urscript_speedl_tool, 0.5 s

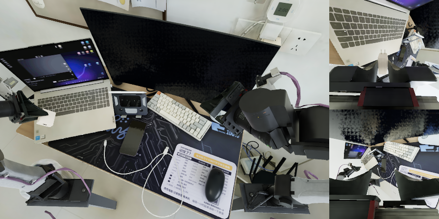R 134 423 267, -33 50 80, 70 70 -15, 74. L -489 566 349, 47 67 58, 80 -60 5, 29. Camera 717, -1 84 54, 100 2 0

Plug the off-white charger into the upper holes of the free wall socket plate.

speedl(in_tool([-0.075, -0.058, 0.040, 0.12, 0.08, 0.15]), a=5) # right
rq_move(40) # right
speedl(in_tool([-0.027, 0.091, 0.039, -0.20, 0.01, -0.18]), a=5) # left
rq_move(255) # left
